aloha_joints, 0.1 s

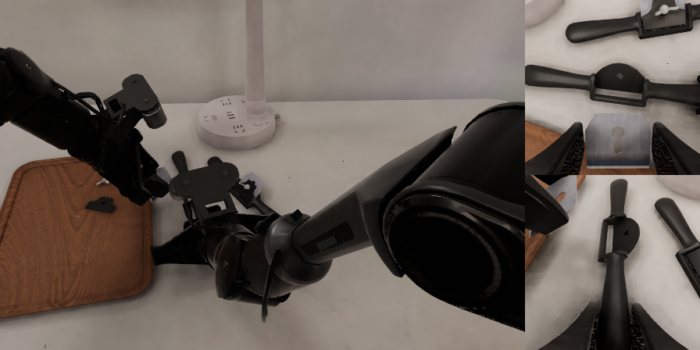R joints 40 131 -72 46 -30 -28, 432 55 12, 79 31 -53, 37 -93 -1, 22. L joints -10 122 -81 -40 32 82, 483 128 60, 37 -45 -81, -86 -49 -12, 44. Camera -5 -20 468, 77 -1 -64, -1 -100 0
[-0.183, 2.135, -1.420, -0.695, 0.562, 1.426, 0.44, 0.702, 2.286, -1.260, 0.809, -0.522, -0.495, 0.22]

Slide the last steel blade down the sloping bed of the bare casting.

[-0.195, 2.142, -1.427, -0.745, 0.549, 1.495, 0.40, 0.702, 2.286, -1.260, 0.809, -0.522, -0.495, 0.18]
